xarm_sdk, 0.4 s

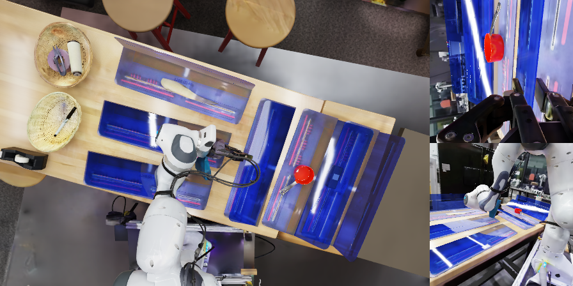R 429 -233 51, -29 -90 -32, 10 31 -95, 21. Camera 650 -110 1101, -16 0 -99, 0 -100 0
arm.set_servo_cartesian([428.6, -232.9, 51.2, -108.9, -0.1, 162.1])
arm.set_gripper_position(207)

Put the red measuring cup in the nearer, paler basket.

arm.set_servo_cartesian([438.1, -216.8, 56.7, -114.3, 1.6, 159.0])
arm.set_gripper_position(200)
